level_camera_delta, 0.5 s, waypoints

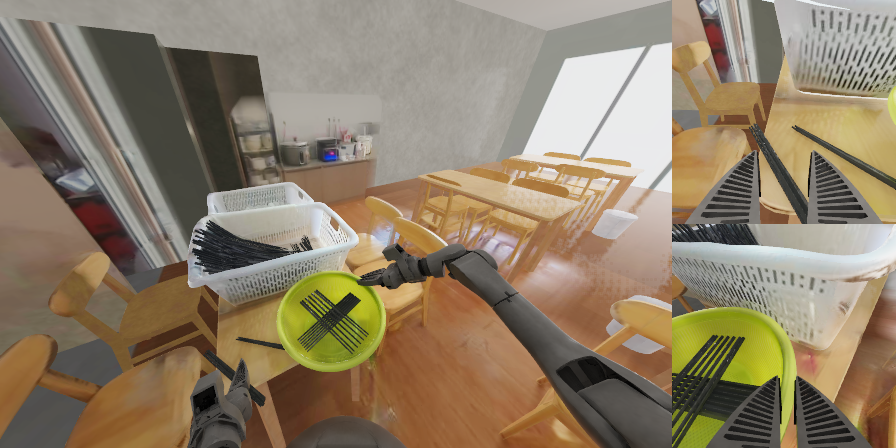R 91 566 534, -72 60 35, 53 13 84, 16. L -291 590 241, -43 53 73, 86 0 50, 60. Base. Camera 672, -1 51 86, 100 1 0

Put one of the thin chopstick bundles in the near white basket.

R500500500500500500496 L497558512500500500501 B500500500
